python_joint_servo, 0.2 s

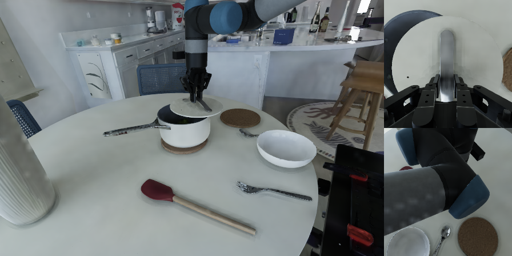R joints -198 -63 86 -111 -86 -3, 663 -62 170, -1 7 -100, -27 -96 -7, 20. Camera 282 486 425, 52 -69 -50, -82 -58 -4
arm.servo_j([-3.464, -1.095, 1.496, -1.943, -1.501, -0.055])
arm.gripper.move(0.020)

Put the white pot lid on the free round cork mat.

arm.servo_j([-3.506, -1.165, 1.455, -1.858, -1.561, -0.096])
arm.gripper.move(0.000)
